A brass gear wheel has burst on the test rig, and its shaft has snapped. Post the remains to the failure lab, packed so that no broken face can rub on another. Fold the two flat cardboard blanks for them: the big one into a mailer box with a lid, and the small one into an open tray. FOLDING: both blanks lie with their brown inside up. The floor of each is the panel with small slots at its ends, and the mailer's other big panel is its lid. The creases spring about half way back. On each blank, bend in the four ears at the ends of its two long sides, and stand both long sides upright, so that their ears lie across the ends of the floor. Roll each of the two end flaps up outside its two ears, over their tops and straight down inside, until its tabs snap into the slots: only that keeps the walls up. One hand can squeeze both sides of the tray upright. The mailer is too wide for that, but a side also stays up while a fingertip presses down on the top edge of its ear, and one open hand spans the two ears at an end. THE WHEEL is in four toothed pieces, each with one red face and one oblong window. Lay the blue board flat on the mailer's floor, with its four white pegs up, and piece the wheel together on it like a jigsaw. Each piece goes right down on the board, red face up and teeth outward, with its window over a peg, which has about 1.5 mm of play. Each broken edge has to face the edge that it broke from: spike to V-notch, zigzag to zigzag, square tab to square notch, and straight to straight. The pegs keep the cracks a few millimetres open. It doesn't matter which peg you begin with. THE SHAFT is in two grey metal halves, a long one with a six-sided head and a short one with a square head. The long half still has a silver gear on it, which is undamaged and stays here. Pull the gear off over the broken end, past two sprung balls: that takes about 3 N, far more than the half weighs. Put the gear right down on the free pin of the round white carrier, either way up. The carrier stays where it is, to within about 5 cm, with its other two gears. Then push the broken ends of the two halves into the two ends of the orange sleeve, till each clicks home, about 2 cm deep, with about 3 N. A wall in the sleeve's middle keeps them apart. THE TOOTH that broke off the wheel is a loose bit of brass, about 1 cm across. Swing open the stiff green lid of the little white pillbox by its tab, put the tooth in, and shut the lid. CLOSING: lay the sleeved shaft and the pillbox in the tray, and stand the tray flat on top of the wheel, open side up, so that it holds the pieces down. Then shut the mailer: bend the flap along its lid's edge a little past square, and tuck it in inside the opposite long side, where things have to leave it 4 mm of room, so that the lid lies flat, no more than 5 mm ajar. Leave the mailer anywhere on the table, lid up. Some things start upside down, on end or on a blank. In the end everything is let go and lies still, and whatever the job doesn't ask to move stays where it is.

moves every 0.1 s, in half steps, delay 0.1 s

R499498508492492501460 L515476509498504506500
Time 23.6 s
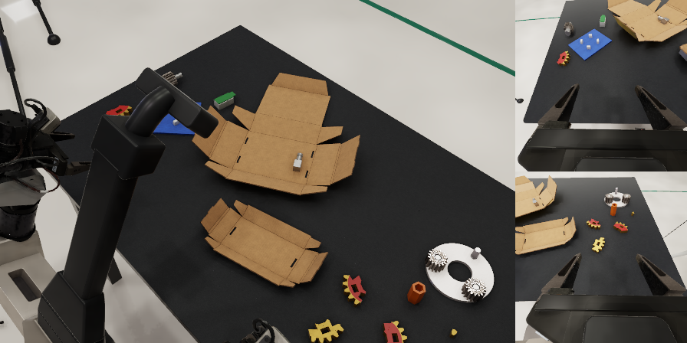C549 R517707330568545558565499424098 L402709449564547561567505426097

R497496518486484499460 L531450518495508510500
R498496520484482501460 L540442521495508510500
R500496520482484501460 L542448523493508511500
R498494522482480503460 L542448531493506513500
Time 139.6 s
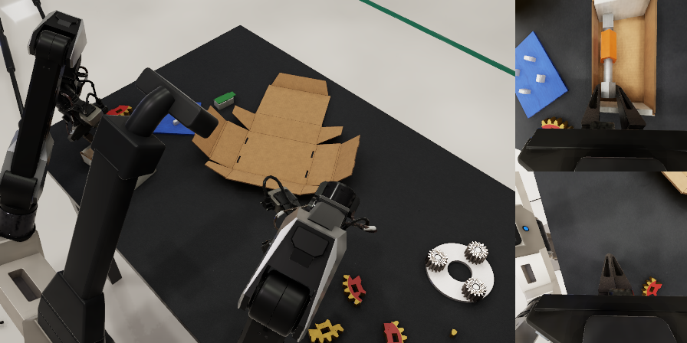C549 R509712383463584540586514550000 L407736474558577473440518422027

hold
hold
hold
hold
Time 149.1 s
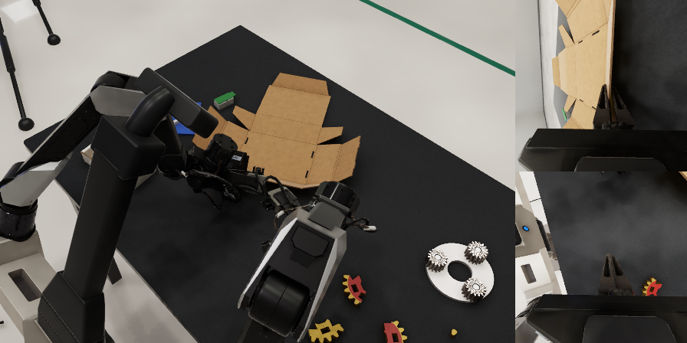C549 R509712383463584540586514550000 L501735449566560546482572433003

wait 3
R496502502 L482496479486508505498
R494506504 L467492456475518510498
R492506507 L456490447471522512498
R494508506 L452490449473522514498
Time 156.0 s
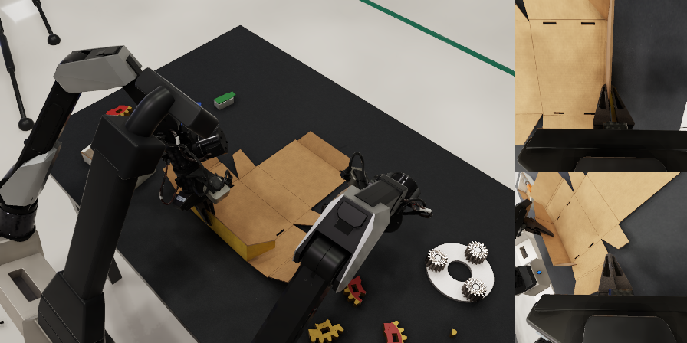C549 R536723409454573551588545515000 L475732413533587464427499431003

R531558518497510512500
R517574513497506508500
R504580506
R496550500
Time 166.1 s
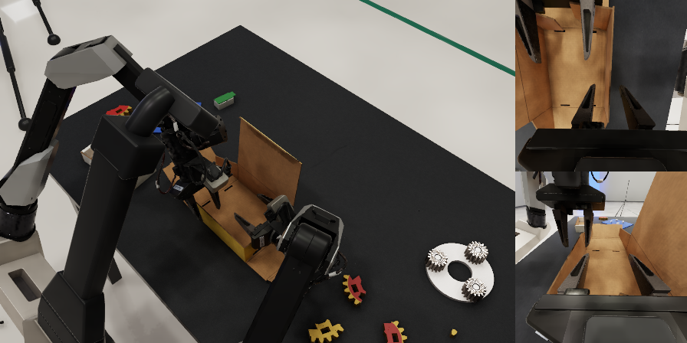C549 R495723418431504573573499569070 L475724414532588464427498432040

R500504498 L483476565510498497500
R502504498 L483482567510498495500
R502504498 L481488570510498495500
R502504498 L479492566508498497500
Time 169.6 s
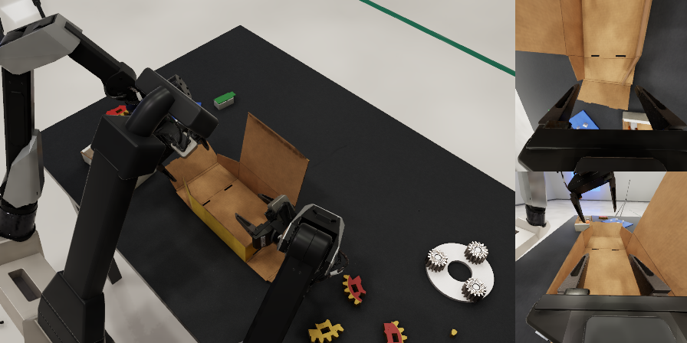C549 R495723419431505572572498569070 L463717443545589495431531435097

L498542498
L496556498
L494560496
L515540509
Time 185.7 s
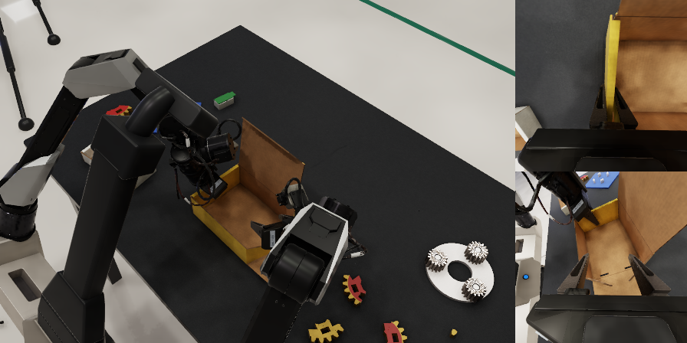C549 R505719406448547572586527544070 L476735437526594523568499427009

R522454494479514494500 L496504500
R516458503494508494500 L496504502
R514458505498508494500 L496504500
R516466501492510495500 L496504500
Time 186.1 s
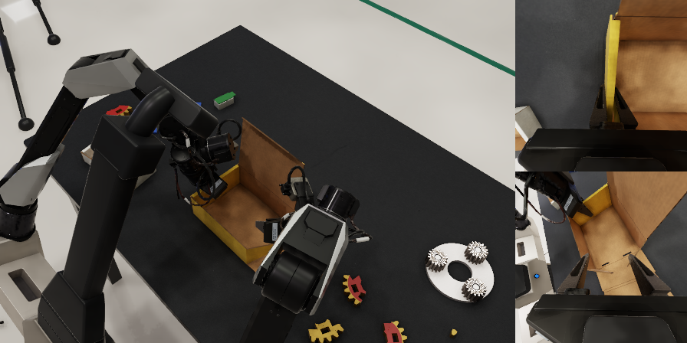C549 R508717403456562565590532530070 L476735437526594523568499427009

R514462503492508495500 L496502500
R511464509502506494500 L498502500
R511466509502506496500
R512468505496508496500
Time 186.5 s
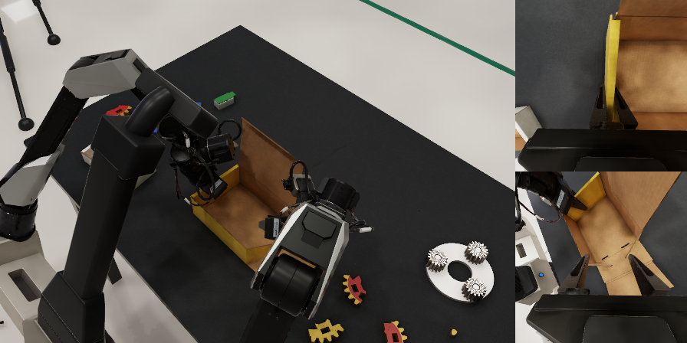C549 R510716400461570559592534521070 L476736437526594523568499427009

R514468503494508494500
R513468507496506494500
R509470511504504496500
R507472516510502497500
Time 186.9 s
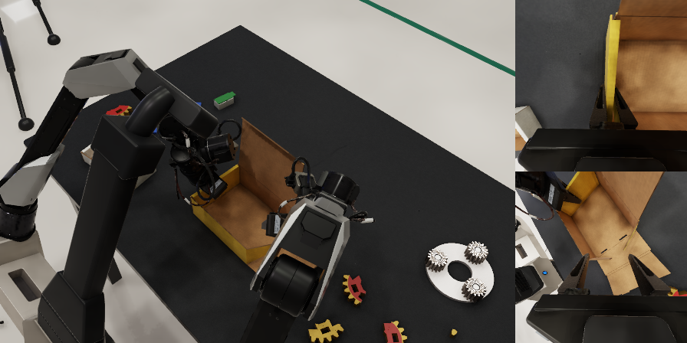C549 R512715398465578552593534512070 L476736437526594523568499427009

R505474514512502497500
R505476514510500497500
R505476512510500499500
R505476514512500497500
R503480510508500497500
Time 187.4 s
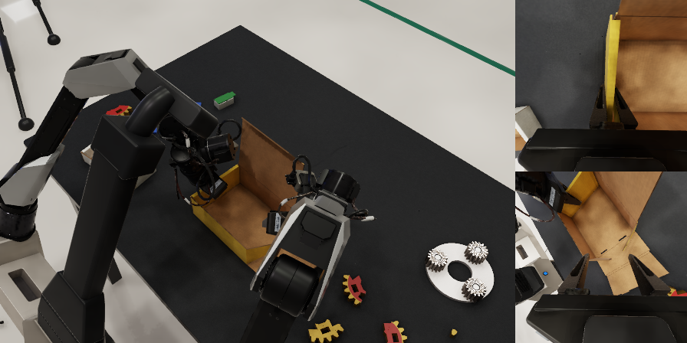C549 R512714399465577553593534512070 L476736437526594523568499427009

R502486506
R500492504
hold
hold
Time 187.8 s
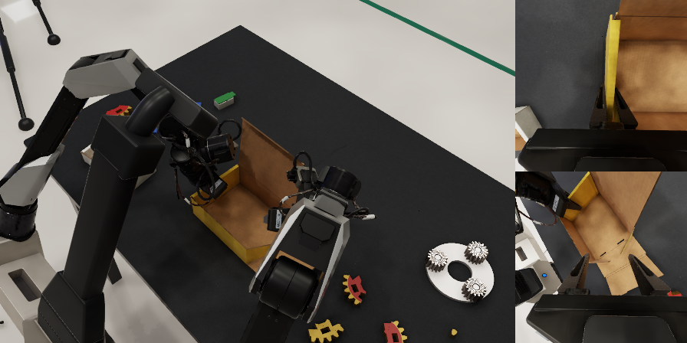C549 R513712400466576555594532513070 L476736437526594523568499427009

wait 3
R516514479494512506460
R533526457489524513460
R527522464491520509460
R525522464491518509464
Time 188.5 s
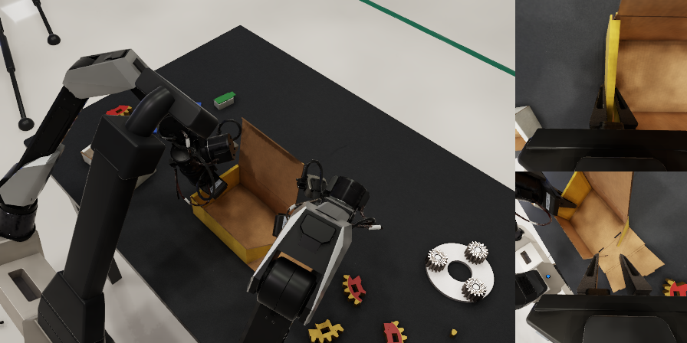C549 R516714396467577555593537504037 L476736437526594523568499427009

R535526455489524513476
R527522464491518509494
R523522464491518509500
R533526455489526513500
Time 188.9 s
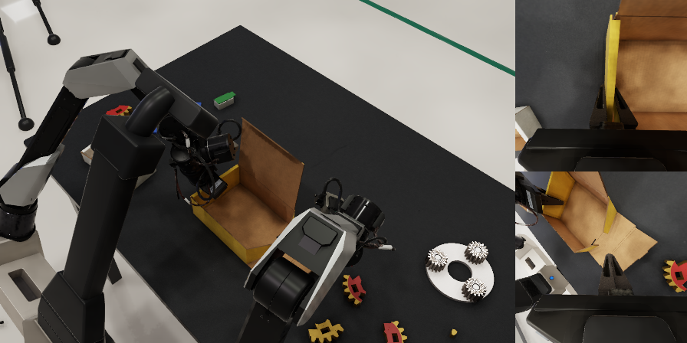C549 R522719388469578554589543488000 L476736437526594523568499427009

R528522466491520509500
R524524468491518511500
R529532460487524515500
R529546462488528521500
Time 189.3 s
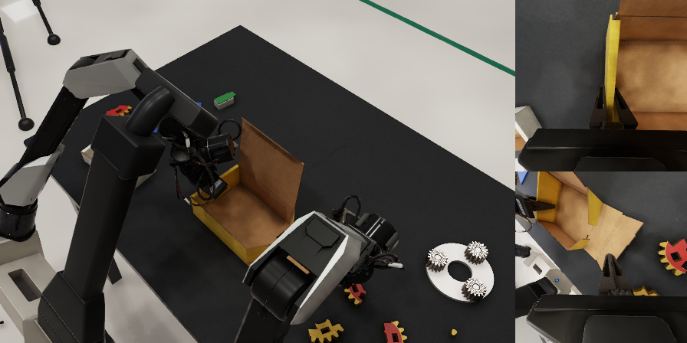C549 R528722382472579555583548473000 L476736437526594523568499427009

R514550477494524529500
R505556488496522530500
R504558494496524530500
R481550515498516522500
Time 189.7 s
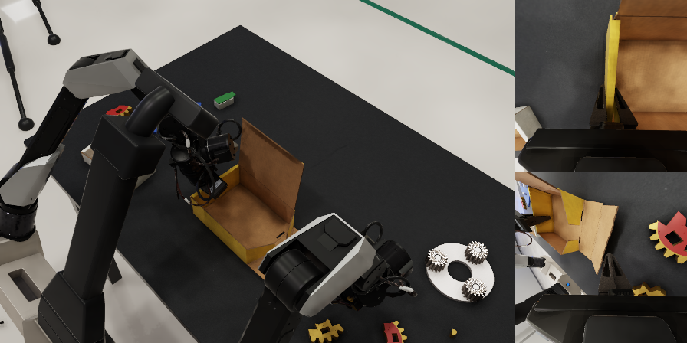C549 R531730378467575558567561458000 L476736437526594523568499427009

R461540535497506512500
R453530540498500506500
R464506531502500506500
R470488526502500506500
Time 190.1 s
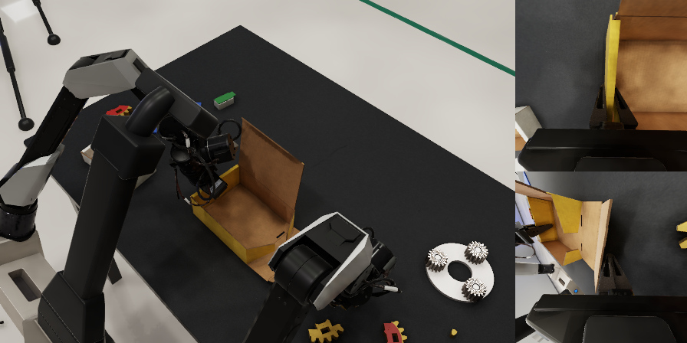C549 R524736384464572559559566454000 L476736437526594523568499427009

R472486528504498502500
R472488530506498498500
R472494530506500496500
R468500530506500494500
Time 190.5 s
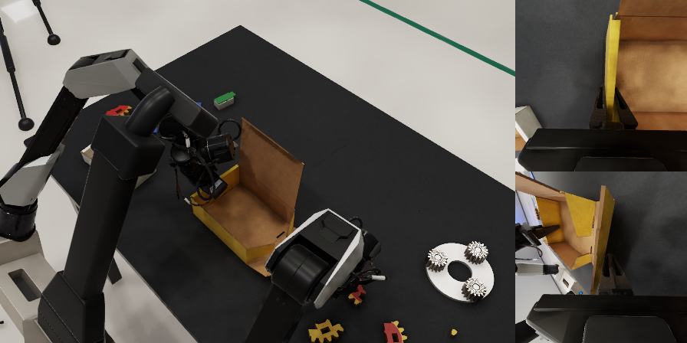C549 R520734389463571560558568456000 L476736437526594523568499427009

R468490530509500485500
R470482528510500479500
R472472528513500485500
R472468528511500491500
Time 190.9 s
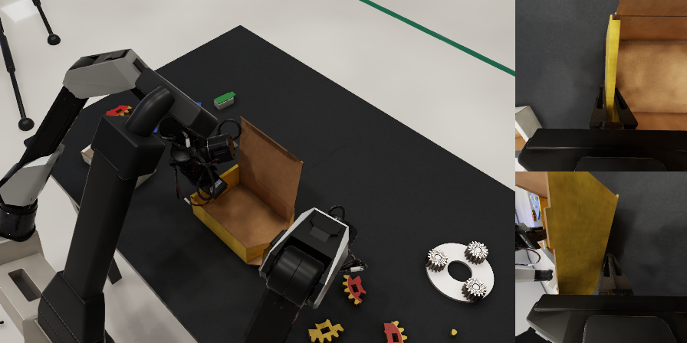C549 R514733395471572564565563458000 L476736437526594523568499427009

R481480517506498496500
R488488507
R496496502
R496496502
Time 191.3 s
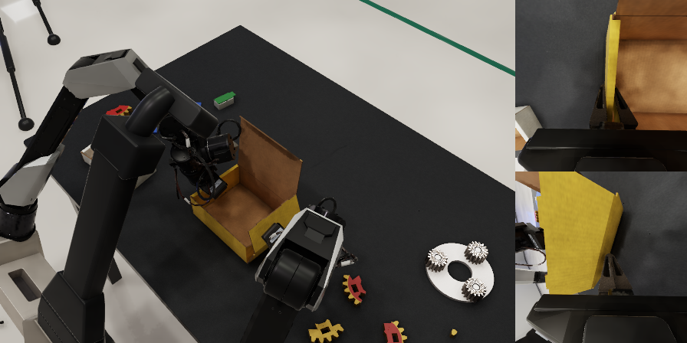C549 R511730398474571566567562460000 L476736437526594523568499427009

R496496502
R496496502
R498498502
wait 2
R501488488504498504540
R506476475506498506540
R508468477504500502540
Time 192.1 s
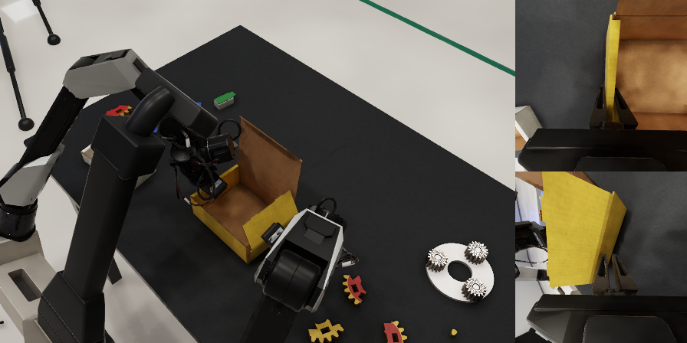C549 R511728398472568567567565463021 L476736437526594523568499427009

R507464485502500500523
R494480504500502498510
R484498521
R476512528496502496500
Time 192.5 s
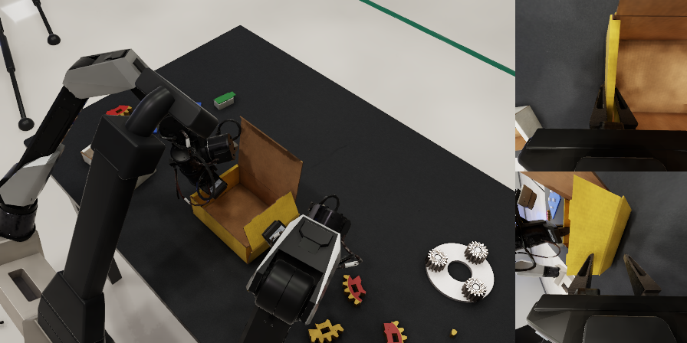C549 R510723396471566569566566464053 L476736437526594523568499427009

R476522528492502497500
R476524528485506491500
R478524526481508487500
R485516515487504491500
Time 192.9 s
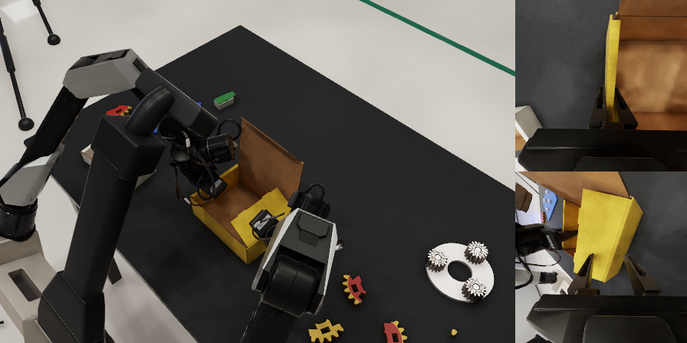C549 R505724403477571567568561460054 L476736437526594523568499427009

R493520509483508487500
R498526506474514480500
R496526504470512476500
R496526504472512478500
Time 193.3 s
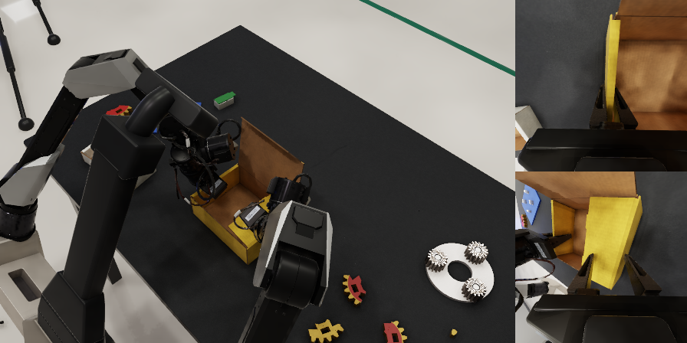C549 R503726405490580558571547448054 L476736437526594523568499427009

R498522502481508485500
R498524500485504489500
R500526500483506489500
R498528500483508487500
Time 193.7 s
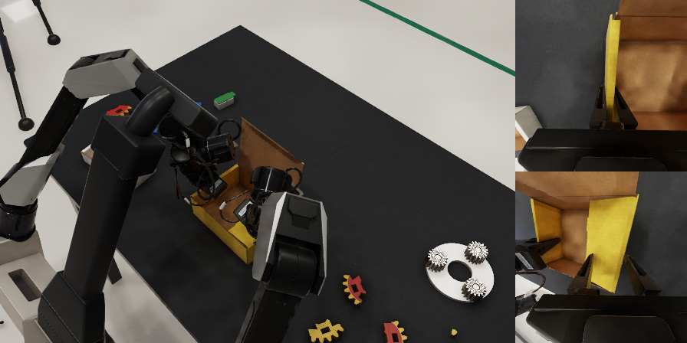C549 R503728406502587549572533439054 L476736437526594523568499427009

R498528500483506489500
R498522498488502495500
R498516498494500498500
R500512496
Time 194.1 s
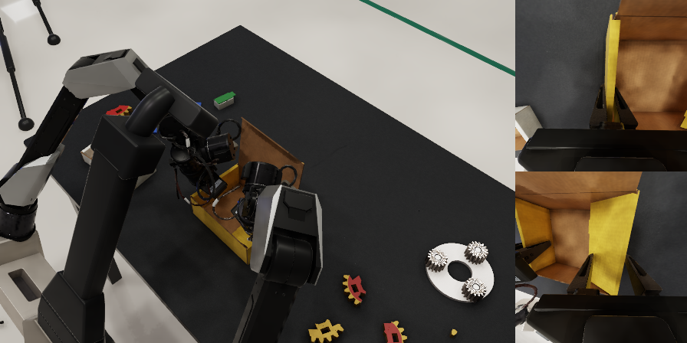C549 R503730407508590542572524435054 L476736437526594523568499427009

R500512496
R500510498
R500510498
R500510498
R500506498
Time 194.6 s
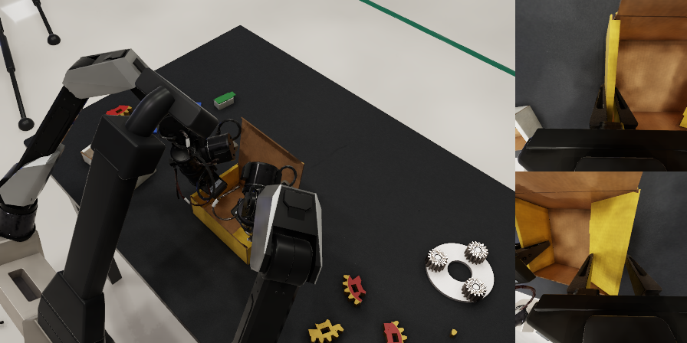C549 R503731407508590542572523435055 L476736437526594523568499427009

R500504498
hold
hold
R508510495491504493460 L500502500492502495522
R514518495485508487460 L500502500485502487522
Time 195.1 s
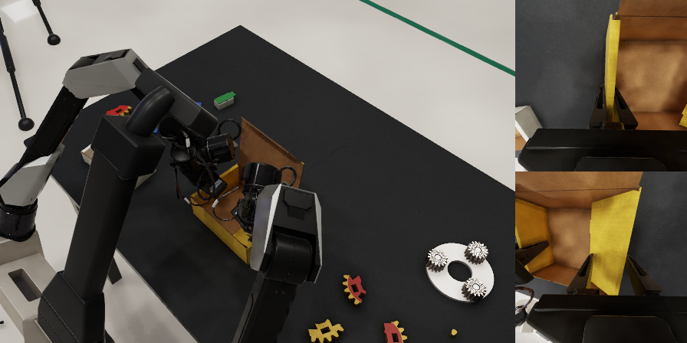C549 R504732406510591540572522434048 L475736437526594522568498427011

R510518497487506487460 L502464504491500487516
R508514495489504491478 L514416503497498486500
R508512493491504493488 L522392502499500484500
R506510496494502494491 L526418500501500484500
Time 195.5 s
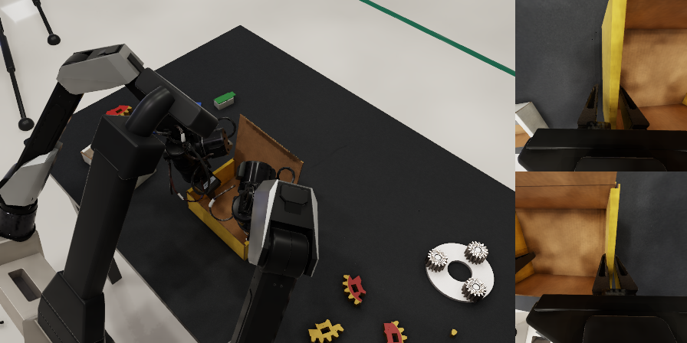C549 R505734405518593533570512430010 L472733437525596516567495426030

R505510492491504493493 L522426504505512482500
R509514489487506491492 L518424505508528479500
R511514487489504491492 L517426509510532475500
R513512485489502493493 L515438513508530473500
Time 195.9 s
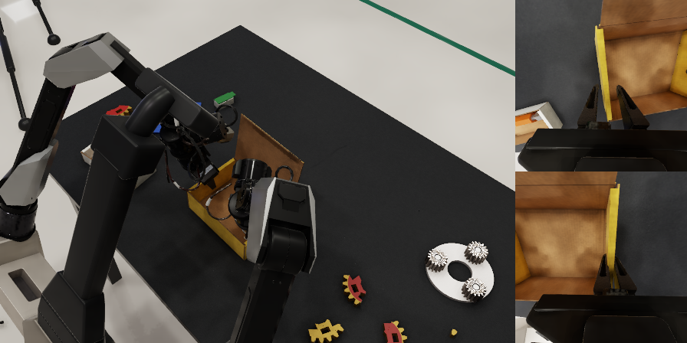C549 R505734405521593530569508428009 L473725438530594516558495419030

R513512485492502495492 L511452513508530475500
R513512485492502495492 L511458515510528475500
R511512485494502496492 L511458513510528475500
R511512485494502496492 L509460511510530475500
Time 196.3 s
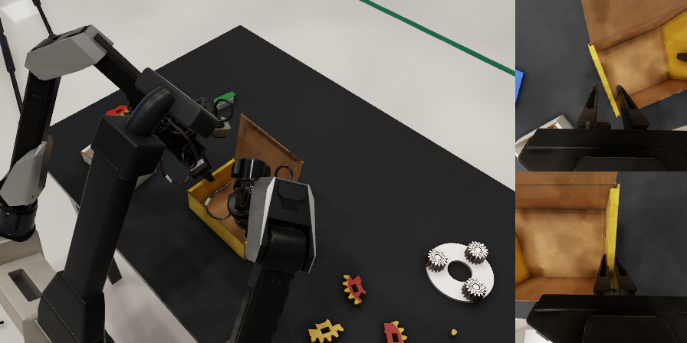C549 R506734405522593529569506428009 L474719439545589513534497406030

R511512485494502496493 L509458513510530475500
R511512485492502497493 L509458513510530475500
R511512485492502497492 L511458513510530475500
R511512485492502497493 L509458513510530477500
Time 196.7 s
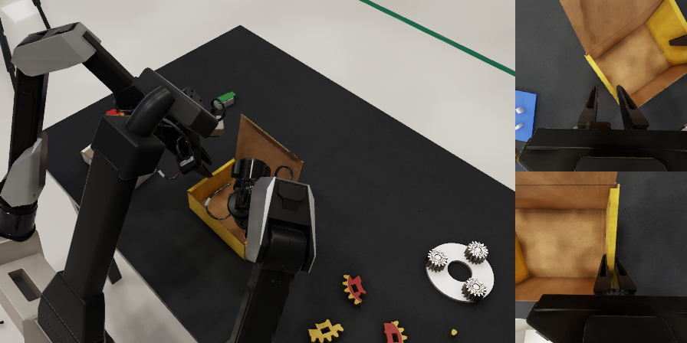C549 R506734405522593529569506428009 L475717441556583506509501400030

R511512487494502496492 L509458515510530477500
R511512487494502496492 L509458515510530475500
R511512487494502496493 L509458515512530475500
R511512487494502496492 L509458515512530477500
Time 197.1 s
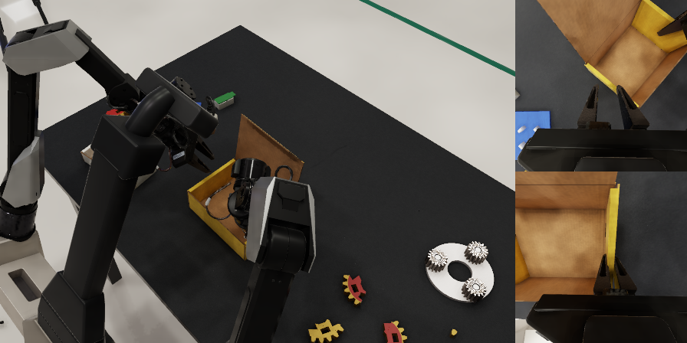C549 R506734405522593529569506428009 L475715442563578497488506401030

R511512487494502496492 L509458515512530477500
R511512487494502496492 L509458515514530477500
R511512487494502496492 L509458513514530477500
R511512487494502496492 L509460513512530477500
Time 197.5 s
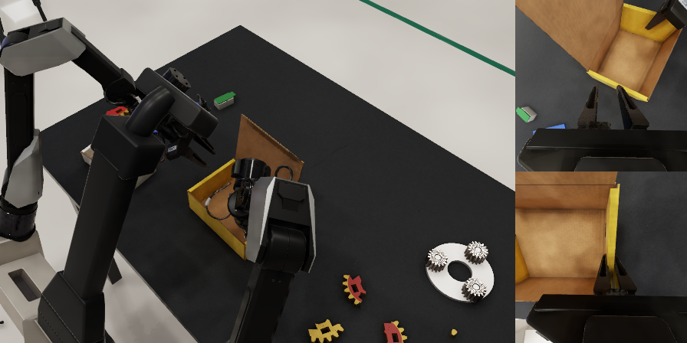C549 R506734405522593529569506428009 L474712444568572485463516409030

R511512487494502496492 L511460515512530477500
R511512487494502496493 L511458517514530477500
R511512487494502496492 L511458515514532477500
R511512487494502496492 L511462513514532477500
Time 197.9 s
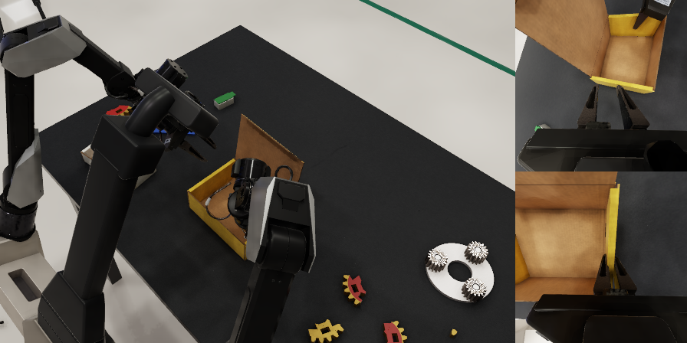C549 R506734405522593529569506428009 L474709445570566473445527421030

R511512487494502496492 L511464515514530477500
R511512487494502496492 L511464515514532479500
R511512487494502496492 L511468511511518485500
R511512487494502496493 L513474509505504490500
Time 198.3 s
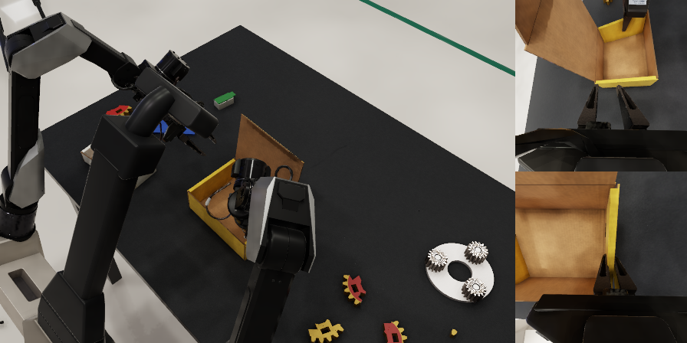C549 R506734405522593529569506428009 L474707447569561462432537437030

R511512487494502496492 L510476501503502490500
R511512487494502496492 L510476501503500490500
R511512487494502496493 L510474501503500492500
R511512487494502496492 L510474501503502492500
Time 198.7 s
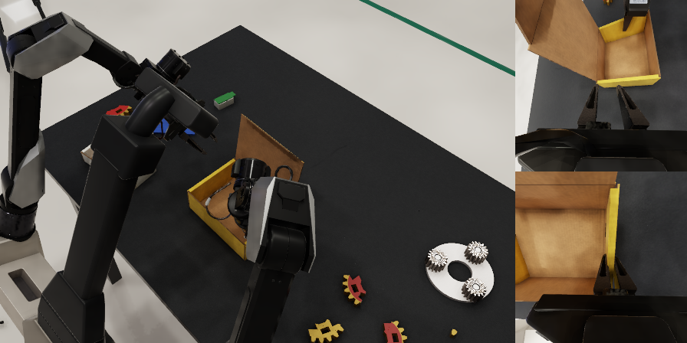C549 R506734405522593529569506428009 L474707447569561461432538437030

R509512487494502496493 L508480501503502492500
R511512487494502496492 L504486500
R511512487494502496492 L502492498
R511512487494502496492 L500496498
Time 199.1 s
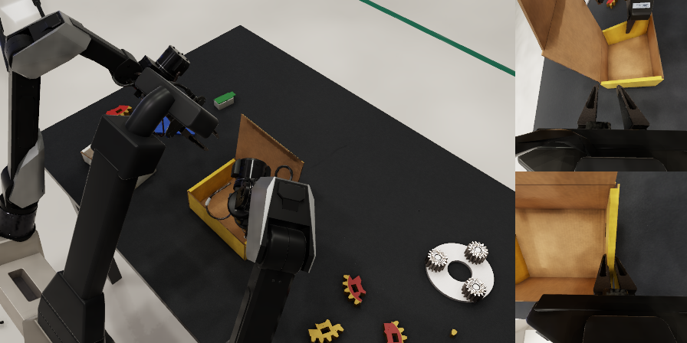C549 R506734405522593529569506428009 L475704448571559462433541438030

R511512487494502496492
R511512487494502496493
R511512487494502496492
R507508489494502496492 L525512486504500498471
R506506494494502496492 L548524474506498496471
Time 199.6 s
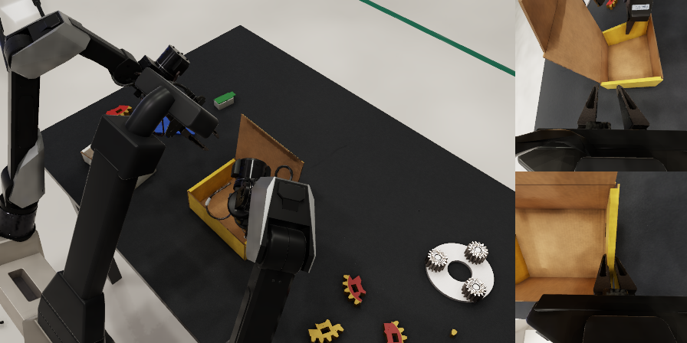C549 R506734405522593529569506427009 L476704448572559463433542439023

R504504496494500496492 L555534464504500496485
R502504496 L560538473504502498500
R502504496 L569532485504502498500
R502504496 L552522494
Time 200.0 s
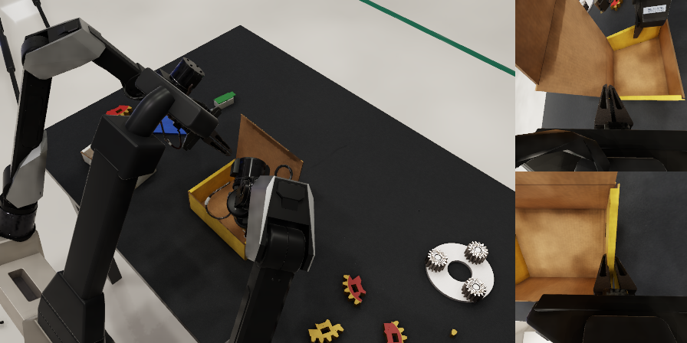C549 R506734405524593527568504427009 L487708443574557465435548441000

R502504496 L543514517
R504504496 L547506541
R502504496 L554514554
R502504496 L552532552
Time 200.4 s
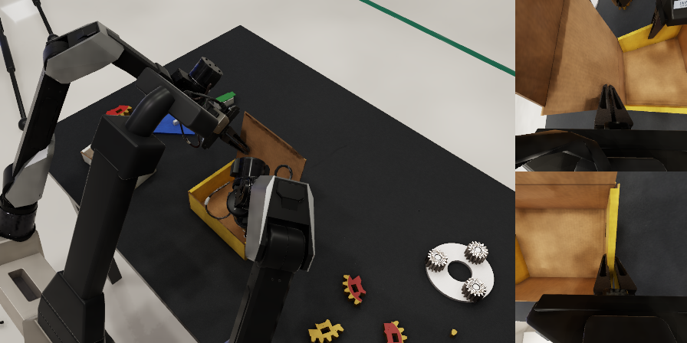C549 R506734405524593527568504427009 L497708446575556464435549441000

R502504496 L533532534
R502504496 L507524508
R502504496 L487518487
R502504496 L476504480
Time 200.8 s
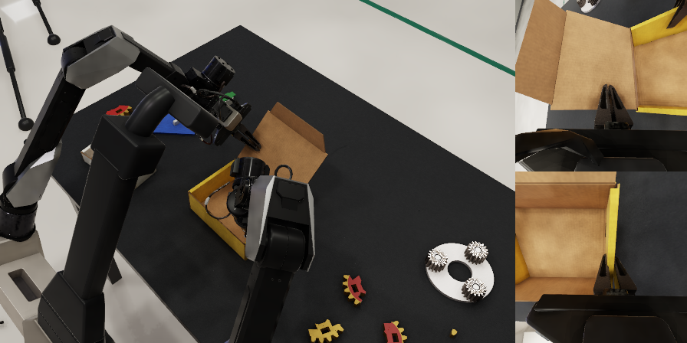C549 R506734405524593527568504427009 L501712451575556465436549441000

R502504496 L472492476
R502504496 L476482480
R502504496 L481484483
R502504496 L485488487
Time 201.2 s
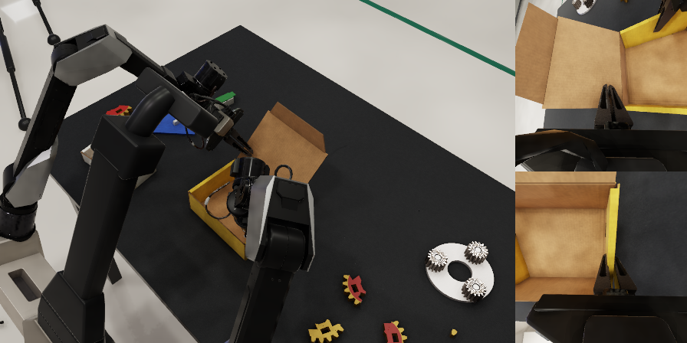C549 R506734405524593527568504427009 L497711447574557465435549442000

R502504496 L487492489
R502504496 L487494491
R502504496 L487494491
R502504496 L489494491
